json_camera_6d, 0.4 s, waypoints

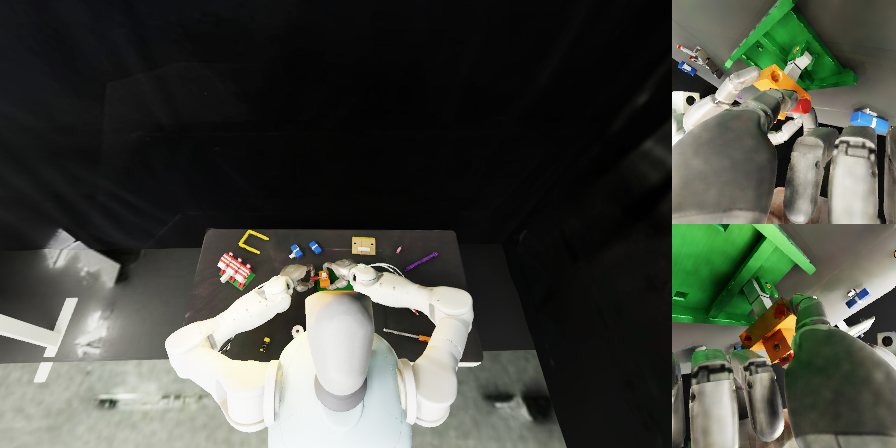R -29 230 1388, -50 52 69, 14 84 -53, 62, tips -44 -60 206, -42 -134 205, -18 -76 102, 2 -78 94, 20 -85 82. L -94 223 1364, 49 39 78, -18 -83 53, 11, tips -41 90 191, -42 109 193, -20 77 100, 0 79 94, 18 86 83. Camera 1366, 1 -54 -84
{"right": {"position": [-0.029, 0.230, 1.388], "rotation": [0.855, 0.172, 0.489, 0.137, 0.835, -0.532], "gripper": 0.062, "thumb": [-0.044, -0.060, 0.206], "index": [-0.042, -0.134, 0.205], "middle": [-0.018, -0.076, 0.102], "ring": [0.002, -0.078, 0.094], "little": [0.020, -0.085, 0.082]}, "left": {"position": [-0.094, 0.223, 1.364], "rotation": [-0.855, 0.397, 0.333, -0.180, -0.830, 0.527], "gripper": 0.011, "thumb": [-0.041, 0.090, 0.191], "index": [-0.042, 0.109, 0.193], "middle": [-0.020, 0.077, 0.100], "ring": [0.000, 0.079, 0.094], "little": [0.018, 0.086, 0.083]}}

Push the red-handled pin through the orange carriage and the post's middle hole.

{"right": {"position": [-0.029, 0.230, 1.387], "rotation": [0.855, 0.172, 0.489, 0.137, 0.835, -0.533], "gripper": 0.018, "thumb": [-0.044, -0.060, 0.206], "index": [-0.042, -0.134, 0.205], "middle": [-0.018, -0.076, 0.102], "ring": [0.002, -0.078, 0.094], "little": [0.020, -0.085, 0.082]}, "left": {"position": [-0.086, 0.222, 1.365], "rotation": [-0.856, 0.395, 0.333, -0.178, -0.831, 0.527], "gripper": 0.000, "thumb": [-0.041, 0.090, 0.191], "index": [-0.042, 0.109, 0.193], "middle": [-0.021, 0.077, 0.100], "ring": [0.000, 0.079, 0.094], "little": [0.018, 0.086, 0.083]}}
